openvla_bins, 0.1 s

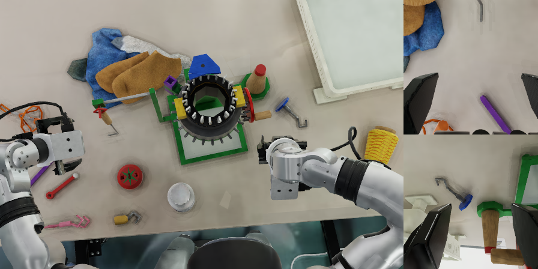R 155 23 841, 6 -15 99, -100 5 7, 55. L -273 14 884, 37 -16 92, 17 98 10, 80. Camera 927, 0 -26 -96

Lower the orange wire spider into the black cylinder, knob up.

133 125 132 132 129 115 176 122 124 129 127 116 135 254
